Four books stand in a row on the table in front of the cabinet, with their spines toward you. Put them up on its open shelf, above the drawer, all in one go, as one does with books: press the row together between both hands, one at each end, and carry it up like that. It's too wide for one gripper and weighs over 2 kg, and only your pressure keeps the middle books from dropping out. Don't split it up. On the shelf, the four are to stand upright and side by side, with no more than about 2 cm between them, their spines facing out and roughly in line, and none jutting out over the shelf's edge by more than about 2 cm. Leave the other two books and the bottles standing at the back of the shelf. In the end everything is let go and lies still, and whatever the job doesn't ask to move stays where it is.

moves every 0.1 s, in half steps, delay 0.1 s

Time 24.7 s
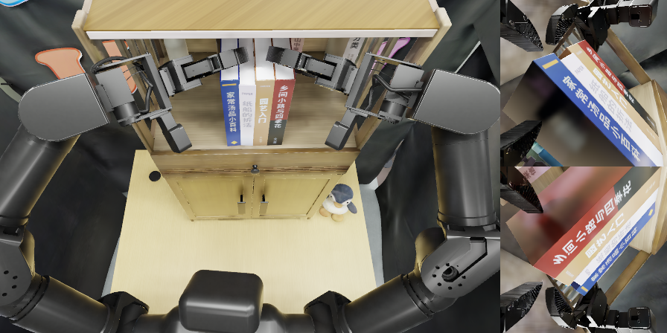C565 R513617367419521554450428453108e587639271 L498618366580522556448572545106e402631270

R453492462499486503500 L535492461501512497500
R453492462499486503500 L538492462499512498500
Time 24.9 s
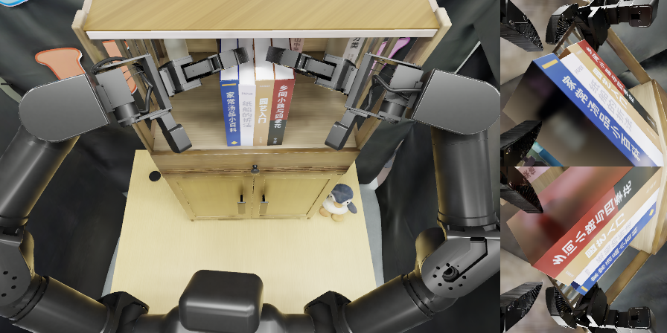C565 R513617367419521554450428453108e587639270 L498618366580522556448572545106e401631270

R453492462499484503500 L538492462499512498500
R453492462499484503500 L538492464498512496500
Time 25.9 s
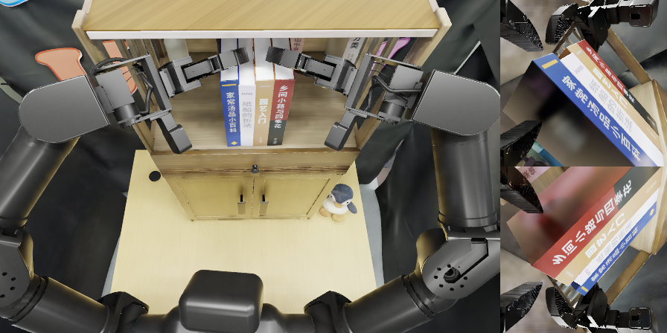C565 R513617367419521554449428453108e587639270 L498618366580522557448572545106e401631269

R452492463499484503500 L540492463499512498500
R452492463499484503500 L540492463501512497500
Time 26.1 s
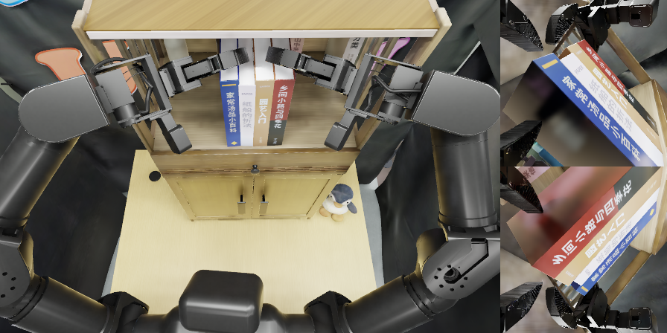C565 R513617367419521554450428453108e587639270 L498618366580522556448572545106e401631269

R452492463499484503500 L540492463500514496500
R460496468500488500500 L532494469499510498500
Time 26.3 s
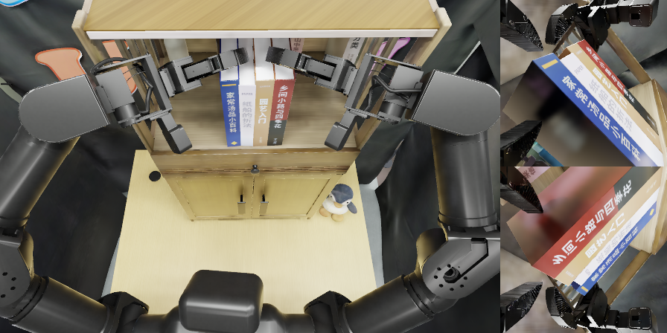C565 R513617367419521554450428453108e587639270 L498618366580522556448572545106e401631269

R468500475499490498500 L522496476499508498500
R478502482499492498500 L514498482500504500500
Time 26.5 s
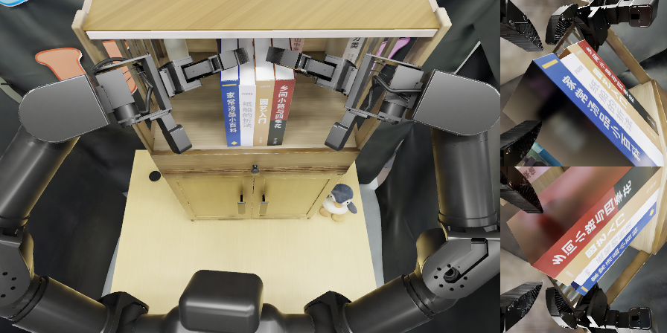C565 R513617367419521554449428453108e587639270 L498618366580522556448572545106e401631269

R487504486497494499500 L507498488500502500500
R513504472 L484498470
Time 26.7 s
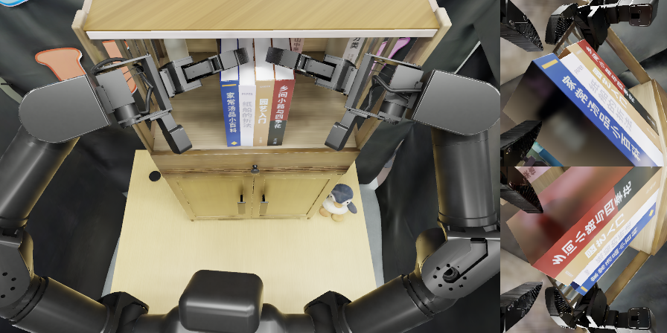C565 R513617366419522554449428453108e587639270 L498618366579522557448572545106e401630269

R539504460 L459498455
R535500475 L464494471
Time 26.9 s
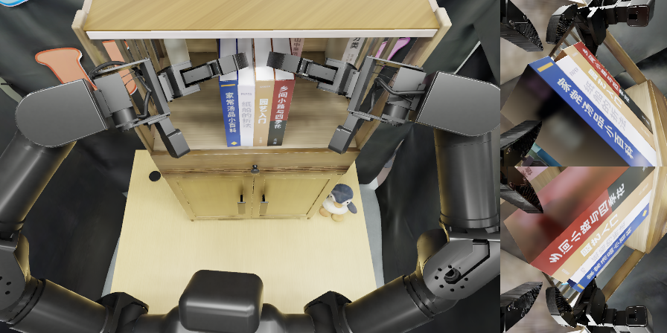C565 R514618363417522552450428452107e588639269 L496618362580522555448572546106e399631267

R523500465 L474496464500498500500
R519504442 L481500441
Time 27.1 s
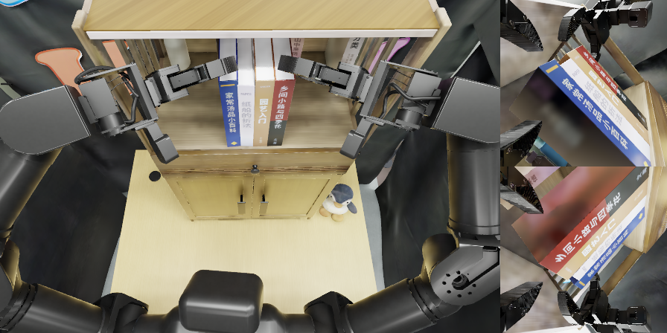C565 R518618360417522552451427452107e591640267 L493618360580522556448572545106e395631264

R525498431 L476490430
R522500430 L479494428
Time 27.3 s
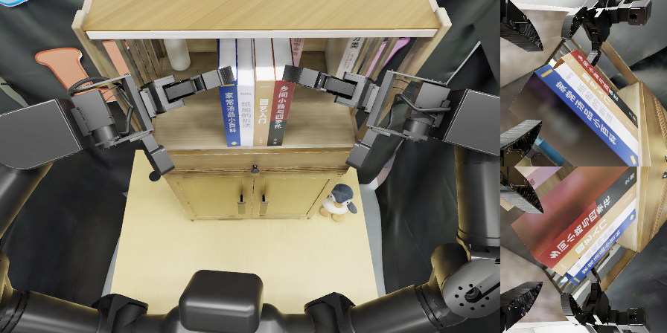C565 R520618354417522552450427452107e595641262 L491618354580523556448572545106e391632260

R521500428 L479496428
R520498431 L481494427
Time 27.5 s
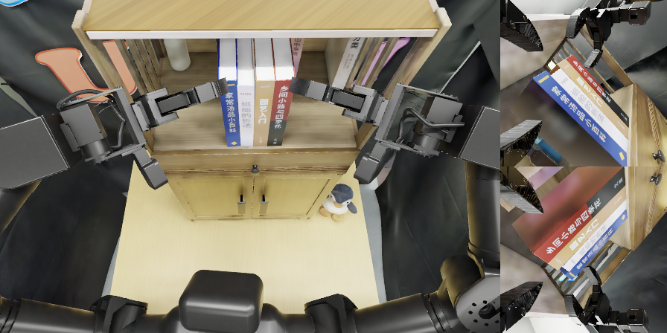C565 R523618347417523552450427452107e599643257 L489618347580523556448572545106e387633255

R518500439 L481494436
R514500449 L486494447
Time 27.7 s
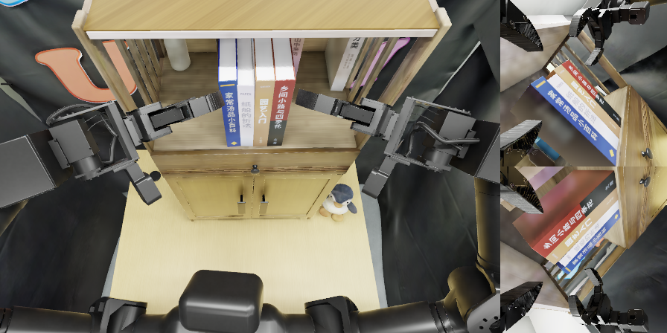C565 R525618341417522552450427452107e603646253 L487618340580523556448572545106e383635251

R512500459 L487496458
R509500467 L490496465e479518488
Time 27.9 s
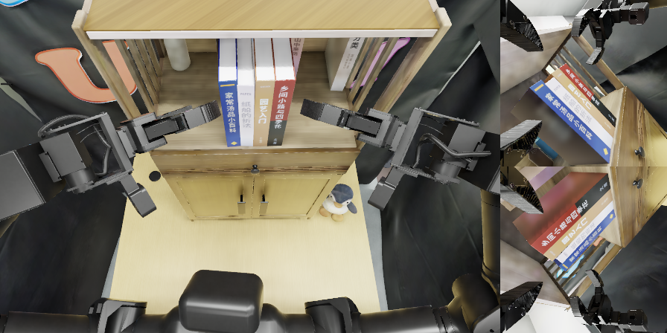C565 R527618336417522552450428452107e605648250 L486618335580523556448572545106e381636248

R507502472 L492496473e481518491
R505502478 L497494475
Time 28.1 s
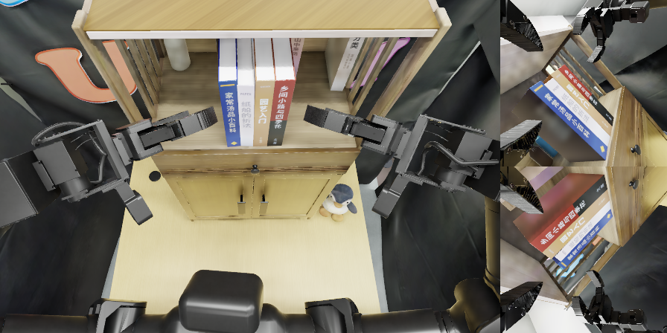C565 R528618333417522552450428452107e607649248 L484618333579523556447572545106e379638246

R505502482 L497496479
R503500488 L496492482
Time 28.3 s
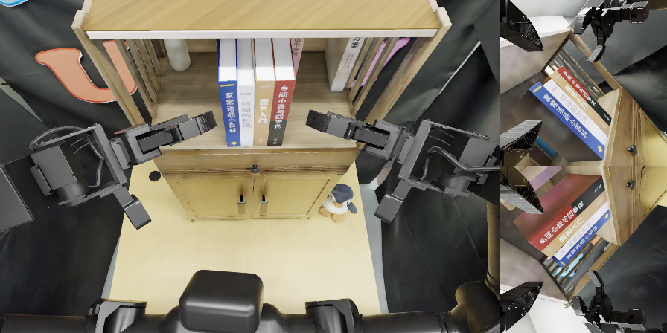C565 R528618331417522552450428452107e607650247 L484619331580523556448572545106e378639246

R503500488 L497494484
R503502488 L497494484
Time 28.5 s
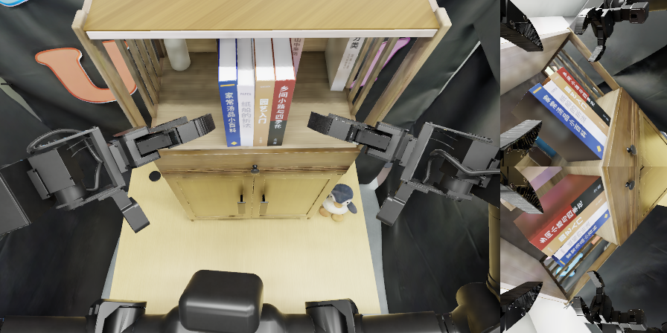C565 R529618330417522552450428452107e608650246 L484618330580523556448572545106e377639245

R503502488 L497496484
R501502488 L497494484
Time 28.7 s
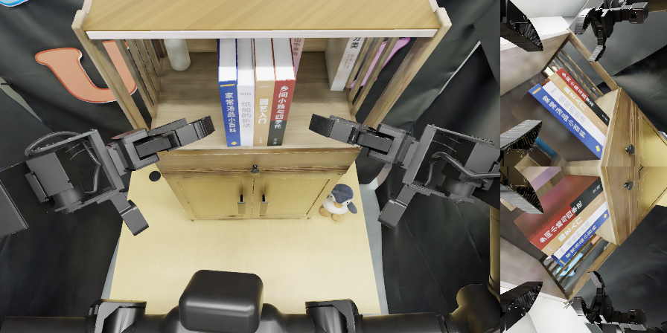C565 R529618329417522552450428452107e608651246 L483618328580523556448572545106e377640245

R500502491 L497496488
R500502496 L498496492
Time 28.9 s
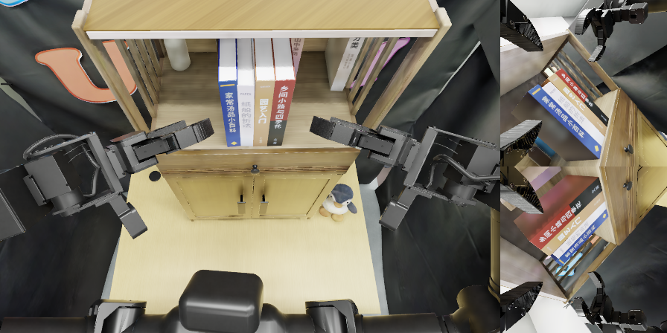C565 R529618328417522552450428452107e609651245 L483618327580523556448572545106e376640244

L498496496
L498496496
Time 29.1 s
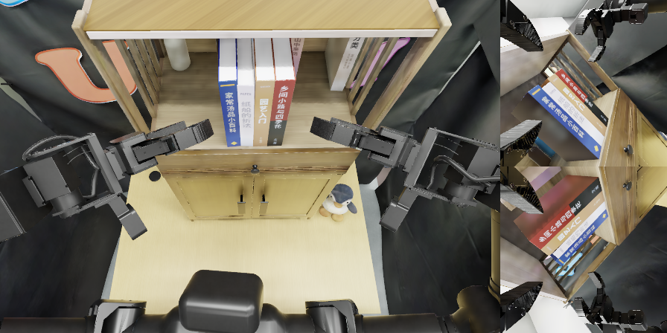C565 R530618328417522552450428452107e609652245 L483618327580523556448572545106e376640244

L498496496
L498496496
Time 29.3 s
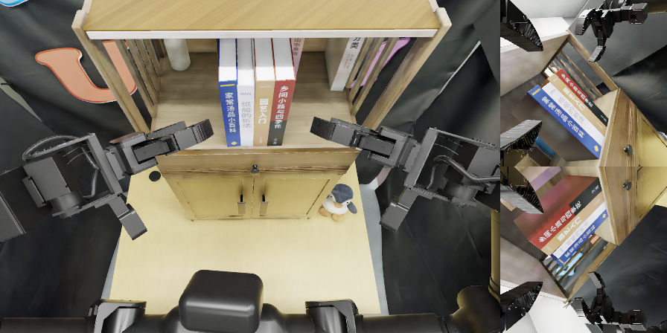C565 R530618328417522552450428452107e609652245 L483618327580523556448572545106e376640244

L501496497
hold
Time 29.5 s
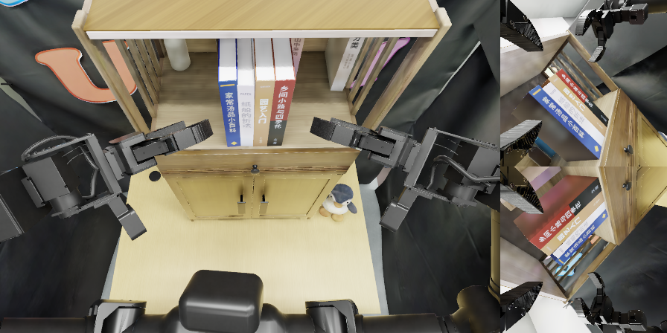C565 R530618328417522552450428452107e609652245 L483618327580523556448572545106e376640244

hold
hold
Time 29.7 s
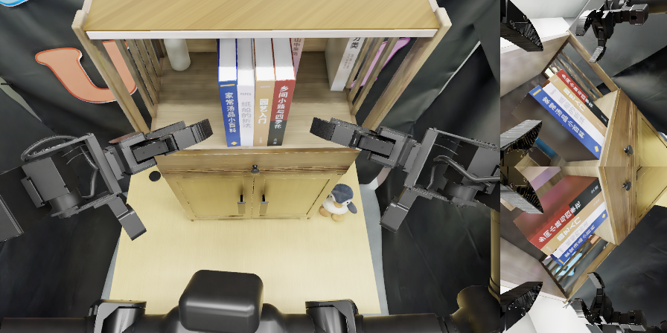C565 R530618328417522552450428452107e609652245 L483618327580522556448572545106e376640244

hold
hold
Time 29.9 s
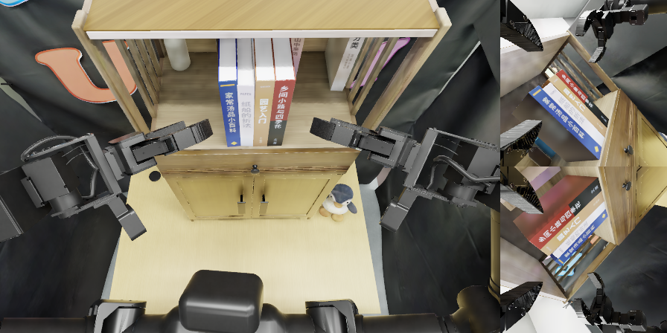C565 R530618328417522552450428452107e609652245 L483618327580522556448572545106e376640244

hold
hold
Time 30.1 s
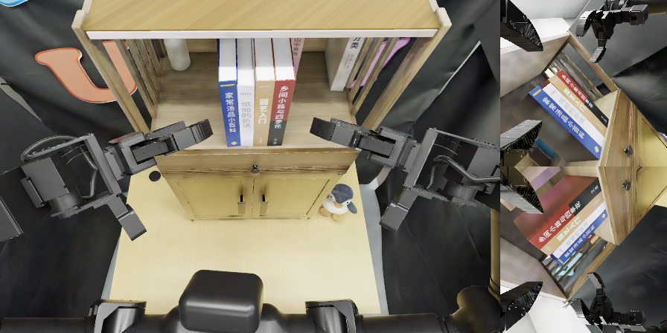C565 R530618328417522552450428452107e609652245 L483618327580522556448572545106e376640244

hold
hold
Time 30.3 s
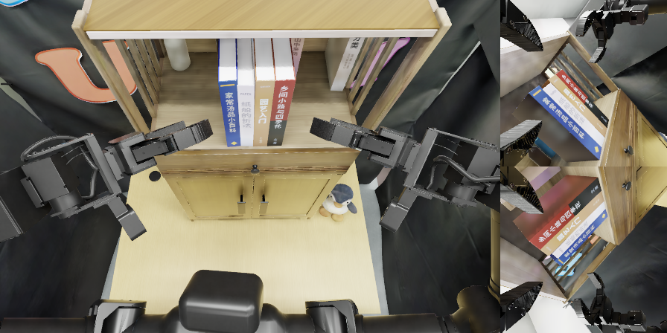C565 R530618328417522552450428452107e609652245 L483618327580522556448572545106e376640244

done
